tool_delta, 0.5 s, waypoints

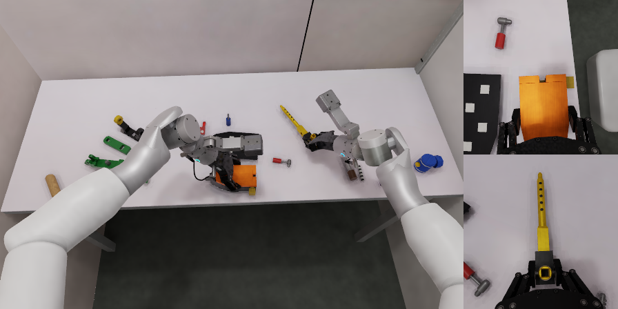R 232 829 493, -34 75 56, 85 0 52, 24. L 5 810 365, 49 87 0, 0 0 -100, 64. Camera 867, -1 88 47, 100 1 0

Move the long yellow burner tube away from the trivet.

R488499513499501501476 L500500500500500500459
